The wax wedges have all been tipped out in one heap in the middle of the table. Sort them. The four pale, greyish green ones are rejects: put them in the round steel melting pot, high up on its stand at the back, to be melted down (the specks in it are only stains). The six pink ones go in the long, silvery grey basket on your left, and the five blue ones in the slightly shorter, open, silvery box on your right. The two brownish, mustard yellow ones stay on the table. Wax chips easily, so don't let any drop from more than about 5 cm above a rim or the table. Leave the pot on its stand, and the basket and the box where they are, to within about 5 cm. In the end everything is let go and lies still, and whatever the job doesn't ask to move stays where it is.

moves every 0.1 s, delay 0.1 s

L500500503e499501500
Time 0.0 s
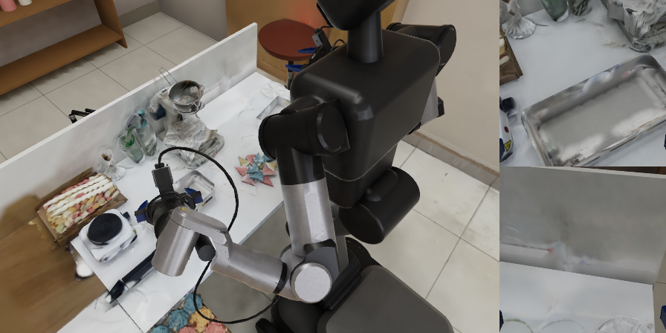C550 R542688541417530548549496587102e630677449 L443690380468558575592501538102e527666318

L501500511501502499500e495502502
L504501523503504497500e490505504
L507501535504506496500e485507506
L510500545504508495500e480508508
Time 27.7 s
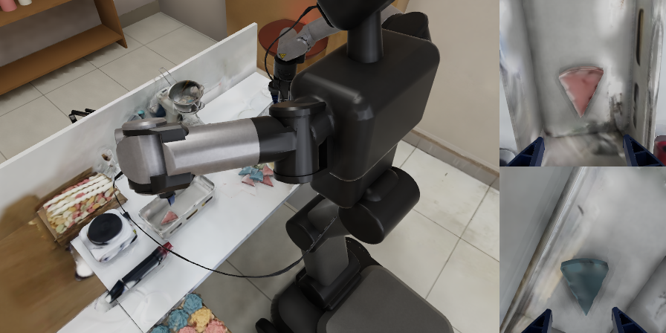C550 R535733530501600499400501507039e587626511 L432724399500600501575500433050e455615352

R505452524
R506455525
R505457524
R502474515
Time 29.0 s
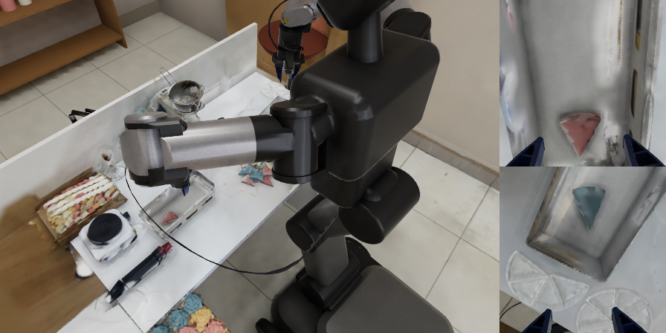C550 R537713540500600500400500507039e592616513 L447725413501600500576499435050e453617360

L547499536e499505532
L541497529500502501500e500503528
L532497521e501502522
L521499512501502501500e501501514
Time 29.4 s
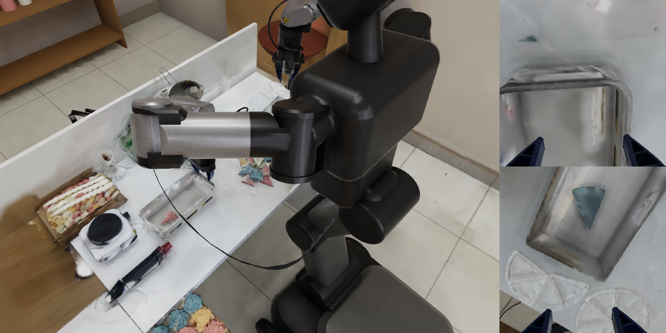C550 R537713540500600500400500507039e592616513 L463724426501600500575500434050e453618371

L508500504e500500505
hold
hold
hold
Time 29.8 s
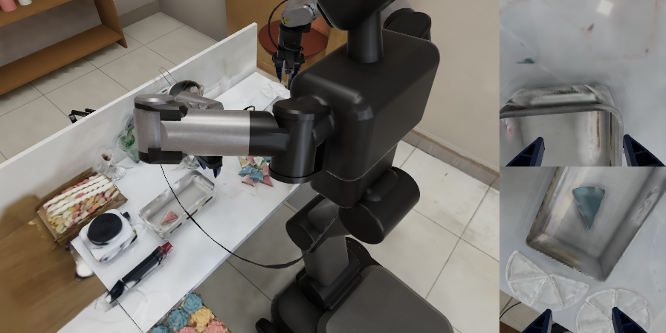C550 R537713540500600500400500507039e592616513 L465724427500600501575501433050e453619374

hold
L501501501e500501502
L503501503499497500500e500502505
L505502507499494500500e501504509
L508502513500491500500e502506512
L512502517500488500500e502508515
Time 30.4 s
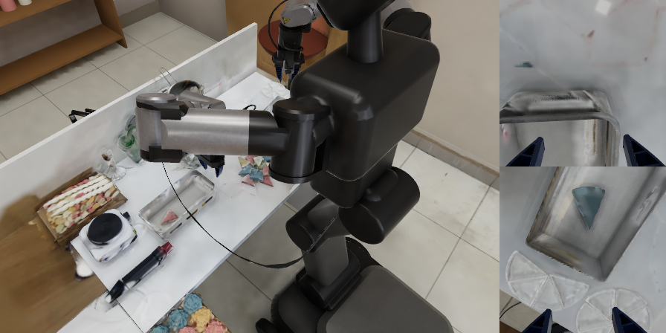C550 R537713540500600500400500507039e592616513 L468725429500600500580500440050e454620377

L516502519500486500500e503510518
L519503520500485500500e505511519
L521503521500484500500e506512521
L523503522501482500500e507513522
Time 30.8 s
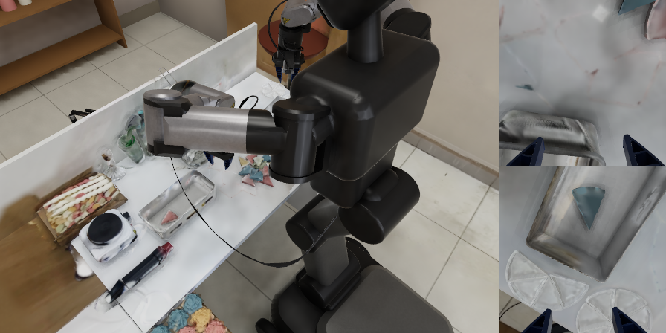C550 R537713540500600500400500507039e592616513 L475726437499600500591500460050e455624385

L525502522501481500500e508514522
L526502521500482500500e510514523
L527502521500482500500e511513523
L527501520501482500500e511513521
